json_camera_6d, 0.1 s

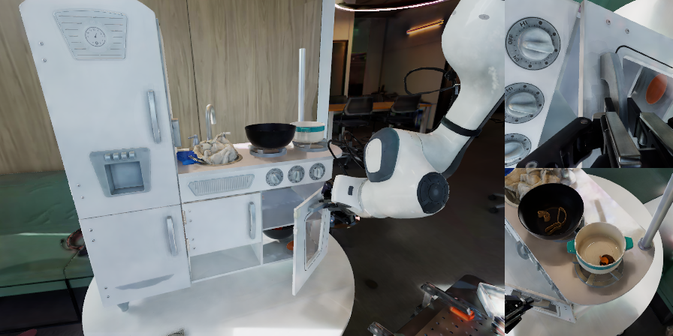R 218 105 737, -26 19 95, 46 89 -5, 17. Camera 453, -3 -95 -31
{"arm": {"position": [0.218, 0.105, 0.737], "rotation": [0.849, -0.426, 0.313, 0.462, 0.885, -0.049], "gripper": 0.017}}

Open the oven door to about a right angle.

{"arm": {"position": [0.221, 0.104, 0.735], "rotation": [0.849, -0.417, 0.323, 0.457, 0.888, -0.054], "gripper": 0.008}}
